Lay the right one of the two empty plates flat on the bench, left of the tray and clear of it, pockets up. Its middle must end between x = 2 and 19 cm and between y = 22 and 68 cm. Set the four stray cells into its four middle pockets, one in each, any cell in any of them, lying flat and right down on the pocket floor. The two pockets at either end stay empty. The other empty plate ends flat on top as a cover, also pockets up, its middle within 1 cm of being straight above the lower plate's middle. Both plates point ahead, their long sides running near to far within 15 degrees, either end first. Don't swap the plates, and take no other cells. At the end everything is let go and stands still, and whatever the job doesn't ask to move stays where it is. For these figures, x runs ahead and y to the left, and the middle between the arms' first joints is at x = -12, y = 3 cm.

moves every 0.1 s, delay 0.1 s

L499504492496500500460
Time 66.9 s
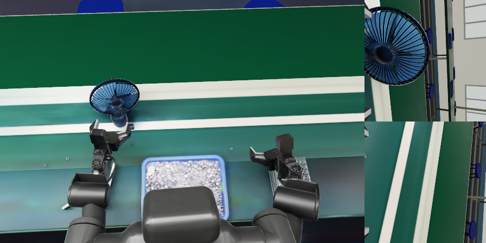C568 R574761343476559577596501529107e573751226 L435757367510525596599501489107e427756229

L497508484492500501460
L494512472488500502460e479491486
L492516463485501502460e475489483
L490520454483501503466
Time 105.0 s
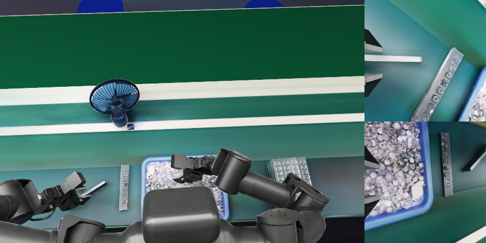C568 R492784318440580504506500600037e595739278 L405790301535590525557501418031e371659265

L497501499
hold
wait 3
L500508501499501500500
L499517502
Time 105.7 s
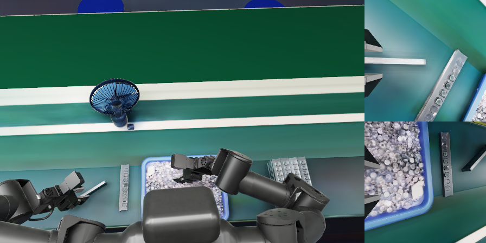C568 R492784318440580504506500600037e595739278 L404791301534591524557500418031e371661265

L500517502500502500500
L500513501
L500506501500501500469
L500502500500501500469
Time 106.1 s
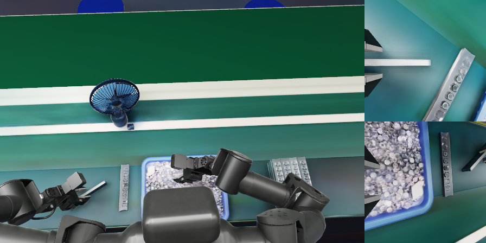C568 R492784318440580504506500600037e595739278 L404796301535591523555500417020e369665264

L500500500500501500480
L500500500500500500491
L500497501497495497491
L500494502493489495491
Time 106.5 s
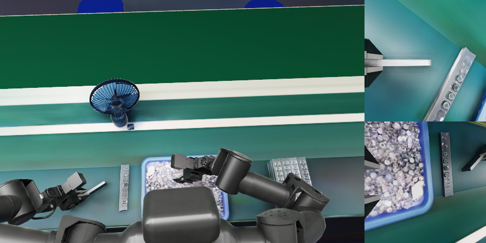C568 R492784318440580504506500600037e595739278 L404796301536591522557497418010e369665264

L504489505490484491491
L510484507487480488491
L521486510488478487491
L530488512489479486491
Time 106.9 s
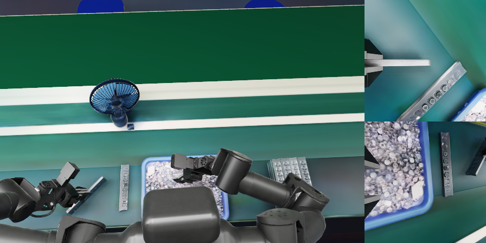C568 R492784318440580504506500600037e595739278 L408792303544588518576474441010e369665264

L537493511491479483491
L538496511492479483491
L538500509493478481491
L538500510494478481491
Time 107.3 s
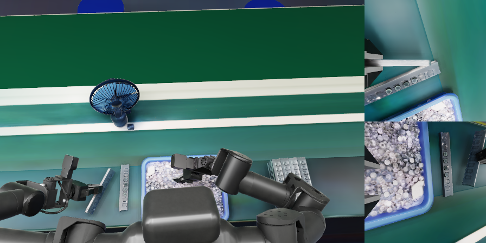C568 R492784318440580504506500600037e595739278 L423790307559577523580448471010e367672260

L535503507496478481491
L532505506497478481491
L526508501497482483491
L520509501499486487491
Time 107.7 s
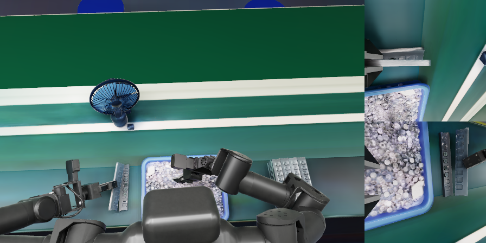C568 R492784318440580504506500600037e595739278 L436791310568562539568427497010e365684255

L510508501500493494491
L506507499
L501503501
hold
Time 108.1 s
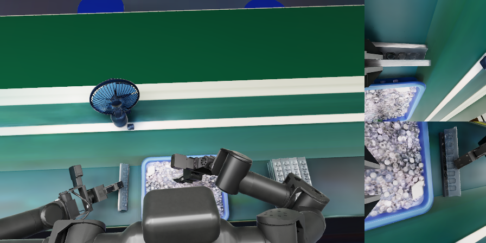C568 R492784318440580504506500600037e595739278 L438794310569558543564423501010e365692251

hold
hold
L500502502
L500503502
L501502502
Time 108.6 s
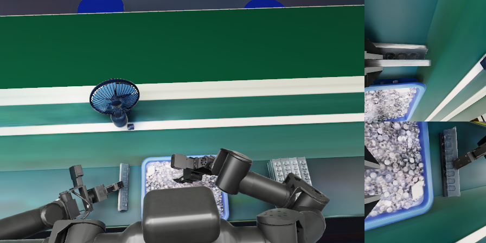C568 R492784318440580504506500600037e595739278 L438795310569559543564423501010e365692251

L501501501
L500501501500500500514
L499501501500500500510
L498501501500500500508
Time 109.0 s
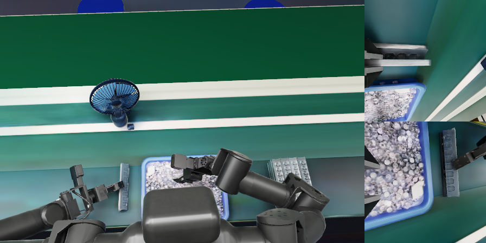C568 R492784318440580504506500600037e595739278 L438795310569559543564424501019e365693250

L499500501
L496499500
L493499500
L489499500
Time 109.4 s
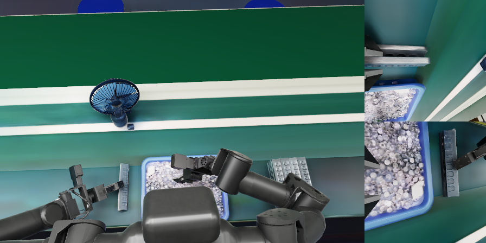C568 R492784318440580504506500600037e595739278 L437795311569558543564423501019e365692251

L488499499
L490495498
L492491498
L493490497
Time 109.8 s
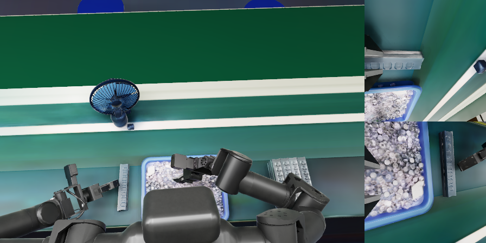C568 R492784318440580504506500600037e595739278 L433793311569558544564423501019e365688253

L492490497
L489487497499500500529
L486484498500500500529
L488487499500501501519
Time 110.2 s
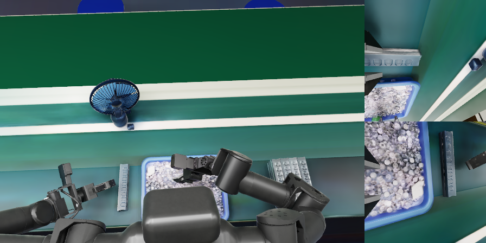C568 R492784318440580504506500600037e595739278 L429787311569558544564423501043e365680256

L491491498500500501505
L496495499
L499498499
hold
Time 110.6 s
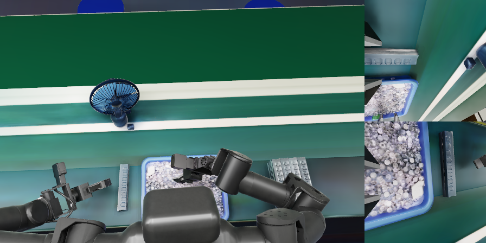C568 R492784318440580504506500600037e595739278 L427785310568558544565424501047e366675258

hold
hold
hold
hold
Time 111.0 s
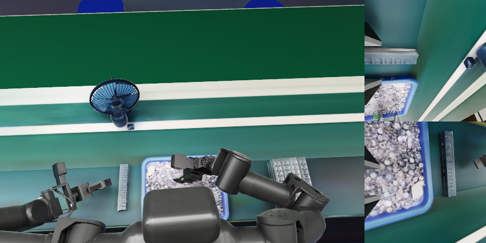C568 R492784318440580504506500600037e595739278 L427785310568558544565424501047e366675258

hold
hold
hold
hold
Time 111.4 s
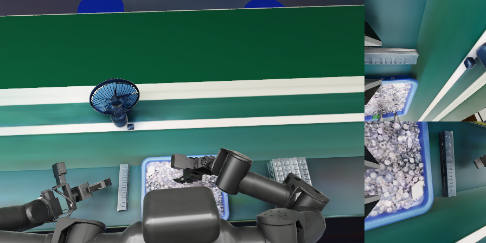C568 R492784318440580504506500600037e595739278 L427785310568558544565424501047e366675258

hold
hold
hold
hold
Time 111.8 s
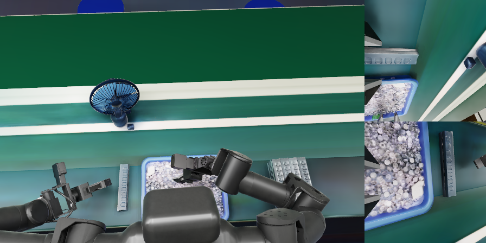C568 R492784318440580504506500600037e595739278 L427785310568558544565424501047e366675258

done
